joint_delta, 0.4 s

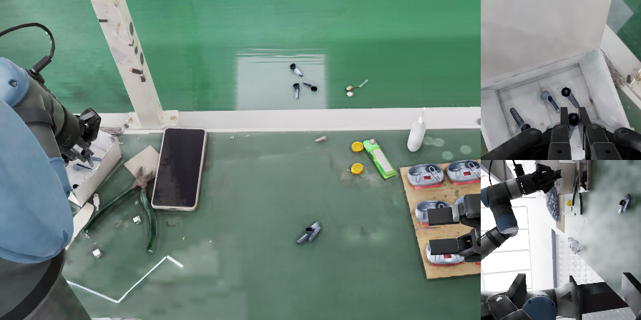R joints -89 -113 -146 0 168 11, 347 -169 151, 2 98 -20, -1 -20 -98, 87. L joints -65 -105 -127 -22 82 -22, 543 373 58, 31 0 -95, 67 -71 22, 12. Camera -1 2 879, 54 10 -84, 5 -100 -9

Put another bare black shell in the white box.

R500500500500500500501 L500482495522500500513
